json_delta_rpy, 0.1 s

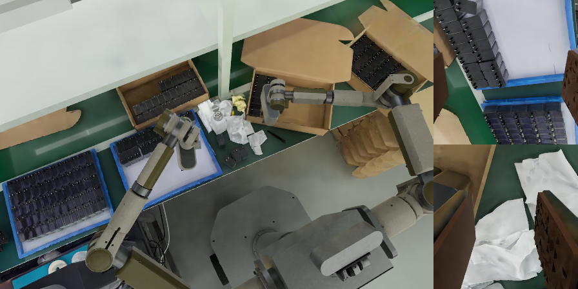R 547 -193 139, -1 1 -100, -93 35 1, 29. L 501 214 411, 24 12 -96, -92 34 -19, 58. Camera 195 231 1389, 26 -13 -96, -46 -89 0

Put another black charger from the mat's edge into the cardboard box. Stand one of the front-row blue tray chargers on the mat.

{"right": {"position": {"x": -5.4, "y": 15.1, "z": 0.4}, "rotation": {"roll": 0.0, "pitch": 0.0, "yaw": 2.2}}, "left": {"position": {"x": 22.2, "y": -1.5, "z": -23.1}, "rotation": {"roll": -0.4, "pitch": 1.2, "yaw": -1.0}, "grip": 0.68}}
